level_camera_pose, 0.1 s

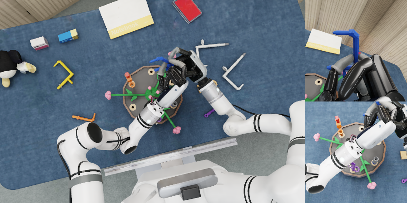R 64 721 196, -68 -73 -9, -20 7 98, 27, tips -21 100 117, -37 124 138, -30 83 79, -44 83 63, -60 81 54. L 49 691 196, -8 31 95, 86 -47 22, 9, tips 14 101 114, 41 112 136, 32 81 77, 43 81 61, 56 86 48. Camera 1008, 0 99 10, 100 0 0
R516680299432427491480507598027t500500500i500500500m500500500r500500500l500500500 L512673299492531595586453522009t500500500i500500500m500500500r500500500l500500500

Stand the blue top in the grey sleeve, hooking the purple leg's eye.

R516680299432427491479507598022i500501500 L512673299492531595586453522000
